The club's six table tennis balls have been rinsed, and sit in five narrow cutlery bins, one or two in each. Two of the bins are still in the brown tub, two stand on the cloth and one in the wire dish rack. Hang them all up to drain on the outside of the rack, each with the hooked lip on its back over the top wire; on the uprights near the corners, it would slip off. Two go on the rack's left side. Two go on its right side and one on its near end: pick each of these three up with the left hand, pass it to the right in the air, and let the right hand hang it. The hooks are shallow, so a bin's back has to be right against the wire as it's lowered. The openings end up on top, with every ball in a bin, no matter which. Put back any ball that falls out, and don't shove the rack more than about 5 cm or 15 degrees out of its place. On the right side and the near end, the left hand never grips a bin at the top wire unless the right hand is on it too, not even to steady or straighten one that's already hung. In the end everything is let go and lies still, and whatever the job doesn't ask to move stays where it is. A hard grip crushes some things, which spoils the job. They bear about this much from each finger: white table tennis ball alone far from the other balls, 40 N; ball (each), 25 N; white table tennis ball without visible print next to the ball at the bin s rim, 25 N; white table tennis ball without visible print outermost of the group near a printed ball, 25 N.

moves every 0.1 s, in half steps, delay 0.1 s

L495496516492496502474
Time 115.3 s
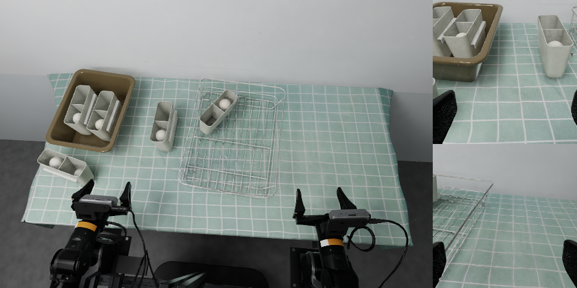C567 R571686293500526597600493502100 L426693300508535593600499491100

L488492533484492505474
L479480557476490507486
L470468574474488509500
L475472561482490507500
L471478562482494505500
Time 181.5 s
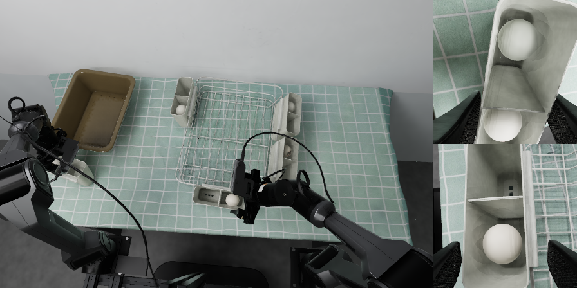C567 R515703291450586510518499598073 L381709319495598481486480403055

R504502498 L506506498
R504502498 L506506498
L504498498
L504488498
R504490496 L504466500504500502490
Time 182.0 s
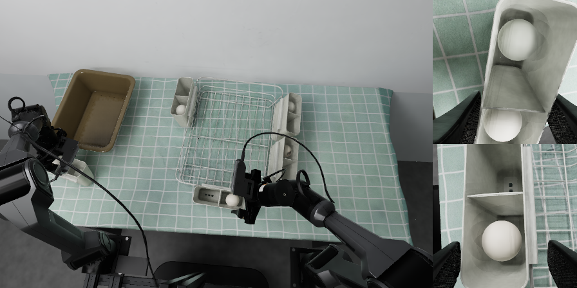C567 R515704291451586510517498598073 L381709319495598481486480403055

R508480494 L502446500508500506490
R518454493 L522438497516486505490
R524432493 L538440496520472503490
R526414495 L564452491522462501490
R528408494 L581462486522458499490
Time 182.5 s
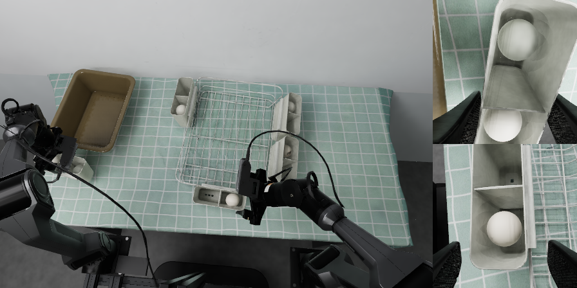C567 R519698290452587509517499598073 L384702318495599489496488401055

R520432497 L561472489518470499490
R518434497 L559472489520470499490
R518432497 L565470486522470499490
R514438499 L557472489520474499490
R514444497 L561464489522470497490
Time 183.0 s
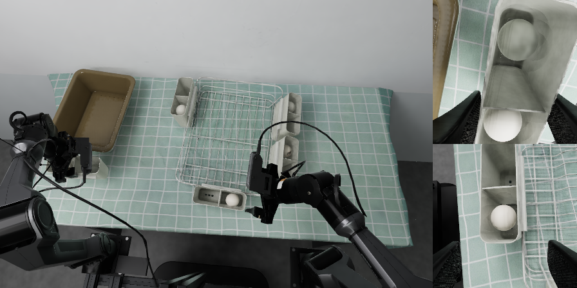C567 R524685289452587509517500599073 L398697314497600498519499402055

R514446497 L563456489524466495490
R510456499 L550460493520472497490
R504470500 L550454491520470495490
R500482502 L553446485522466493490
R498484504 L557440485522458491490
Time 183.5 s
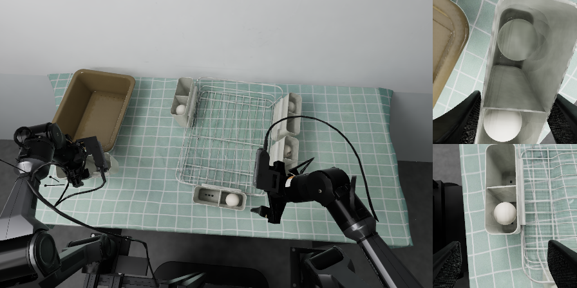C567 R526679288452587508517500599073 L408691311499599511540511409055

R496484504 L557440487521456487490
R496484504 L556452503515454487490
R498488502 L555458519511452487490
R498492500 L554472533505450486490
L552482539501450486490
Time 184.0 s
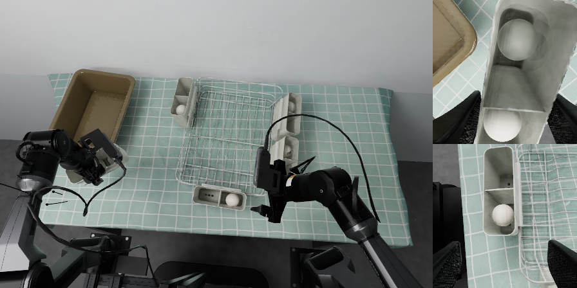C567 R526677288451587509517499599073 L419683311500598521567515427055

L557500545495452484490
L563510549493452484490
L571514552491454484490
L575512558493456484490
L561504551497468488490
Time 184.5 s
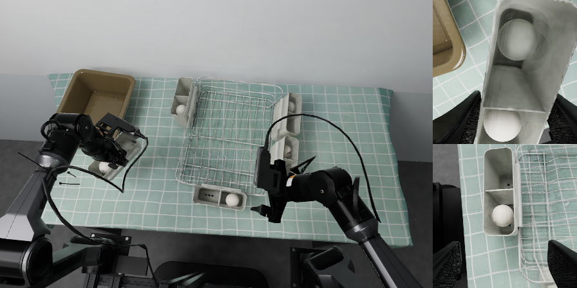C567 R526677288451587510517499599073 L430687318503599513588504454055

L563502551497470488490
L567500552497470488490
L565498549497472488490
L565496547497472488490
L560494543497474490490
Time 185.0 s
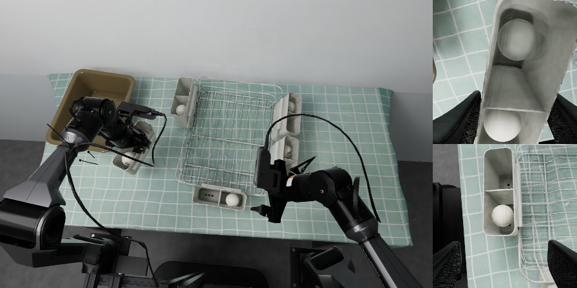C567 R526677288451587510517499599073 L442690326507599507597495475055

L554492539497476490490
L548492531498480492490
L533490522500488494490
L529488516500488494490
L527486517500488494490
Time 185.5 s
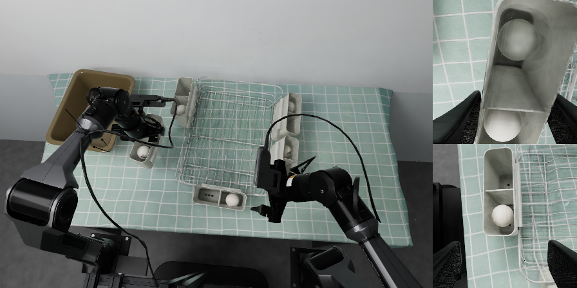C567 R526677288451587510517499599073 L450692332510599505599490490055

L527486515500488494490
L527486515500488494490
L525488513498488494490
L525486513498490494490
L525486511498490496490
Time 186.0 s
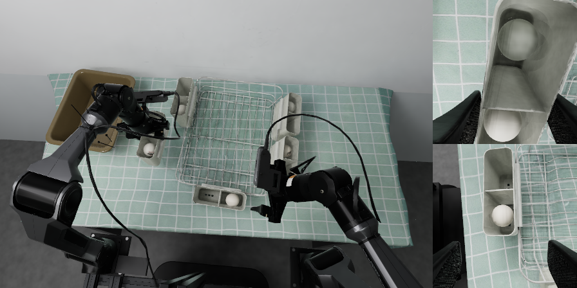C567 R526677288451587510517499598073 L453692335513599504599487500055

L518486507500494496490
L514486503
L510486501
L510484501
L508484504
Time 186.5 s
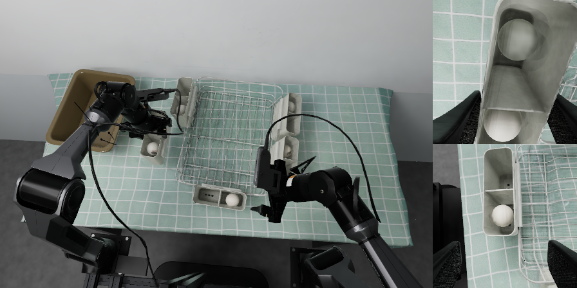C567 R526677288451587510517499598073 L455693335514599503599486504055

L508486502
L508488502
L506492500
L502492500
L500494500
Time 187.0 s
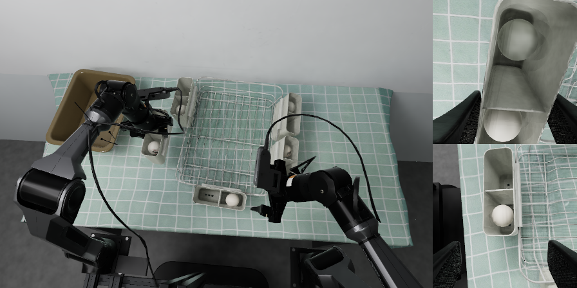C567 R526677288451587510517499598073 L456691336514599504599486504055

L500496500
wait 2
L516514497496504502490
L534530492490506505490
L543548490492504504490
L545562489492502502490
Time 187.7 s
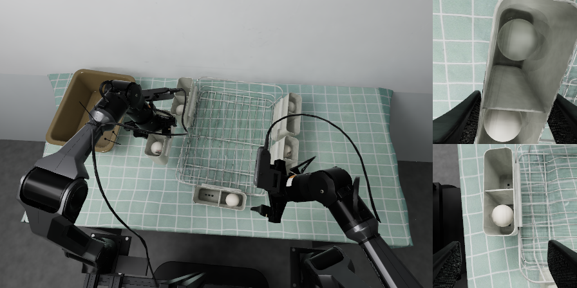C567 R526677288451587510517499598073 L460692335514599502599486502055

L542556494
L540548498
L530536498
L522530497
L512530499500500502490
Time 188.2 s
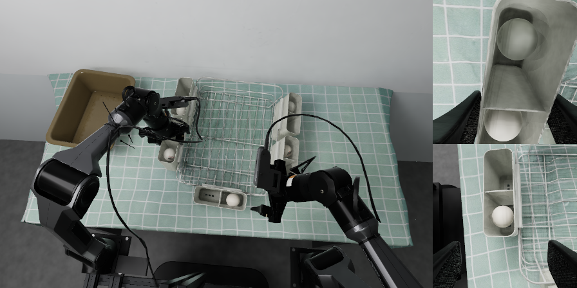C567 R526677288451587510517499598073 L467699333513599499599487501055

L510534499
L508536500
L506536500500502500490
L504530500
L504524500
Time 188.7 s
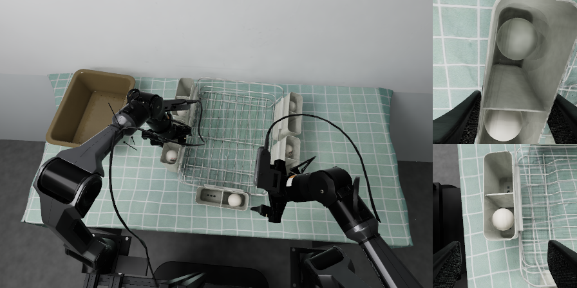C567 R526677288451587510517499598073 L468703333512599499599488502055

L502520500500502500520
L502518500500502500520
L502518500500502500515
L500518498
L498516498
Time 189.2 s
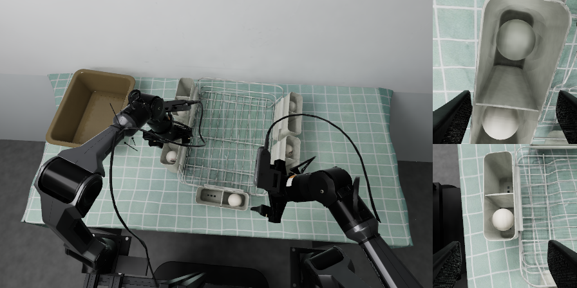C567 R526677288451587510517499598073 L469704333513599500599487501073

L498510498
L500504500
L498490500
L498478500
L494448500498498500500
L492422502
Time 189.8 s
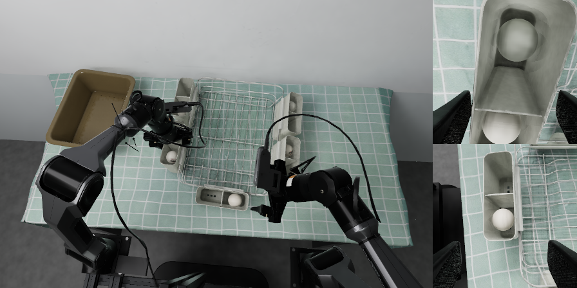C567 R526677288451587510517499598073 L469705333513599499599487501073

L488400499506498498500
L486392499514496493500
L482392501521496489500
L482396503523496487500
L484406503523496489500
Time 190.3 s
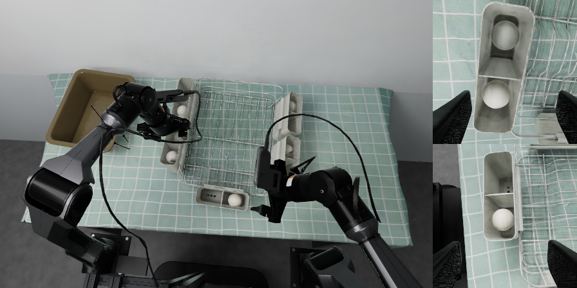C567 R526677288451587510517499598073 L468688333517598506599483499073

L488416501519498489500
L490442501514498493500
L490464501506498496500
L492480498
L492482500
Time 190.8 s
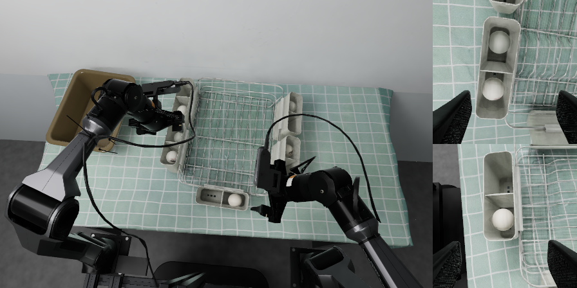C567 R526677288451587510517499598073 L467678333522596515598478498073

L494484500
L494484500
L494486498
L496490498
L498494500
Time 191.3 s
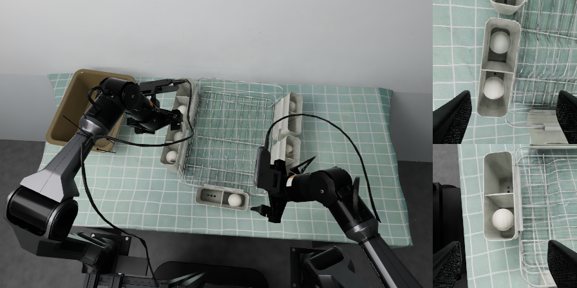C567 R526677288451587510517499598073 L467676333522596516597478499073

hold
hold
hold
hold
hold
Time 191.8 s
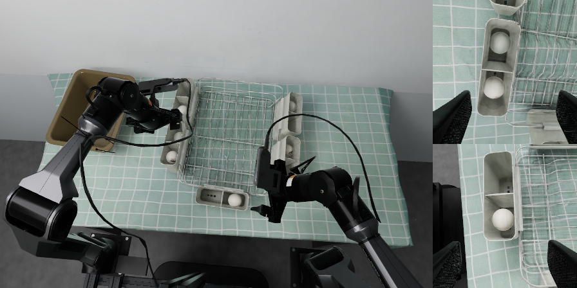C567 R526677288451587510517499598073 L466675333523596516597477499073

hold
hold
hold
hold
hold
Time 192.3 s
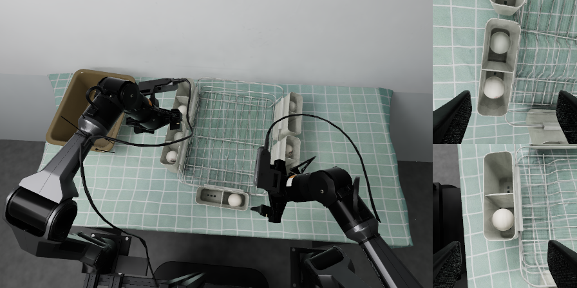C567 R526677288451587510517499598073 L466675333523596516597477499073

hold
hold
hold
hold
hold
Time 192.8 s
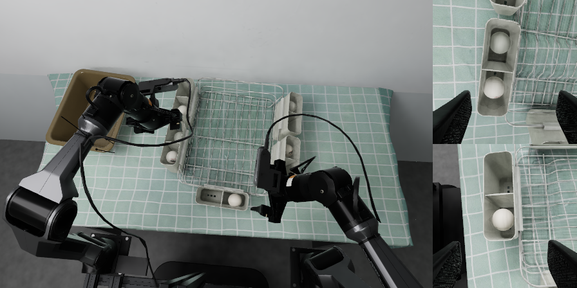C567 R526677288451587510517499598073 L466675333523596516597477499073

done
